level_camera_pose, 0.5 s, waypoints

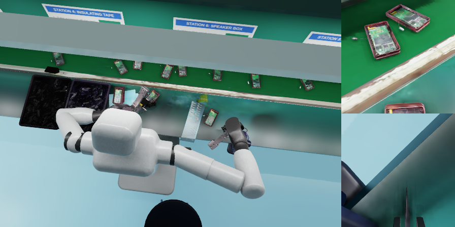R 334 1306 185, 9 99 7, -61 0 80, 19. L -139 1311 407, 46 67 59, 79 -1 -61, 69. Camera 1336, -1 97 23, 100 1 0
R584827296509599507439500580019 L465828352546567559579499439069

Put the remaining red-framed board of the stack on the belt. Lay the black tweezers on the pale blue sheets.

R584830296509599507439500579017 L465830352546567559579500439071
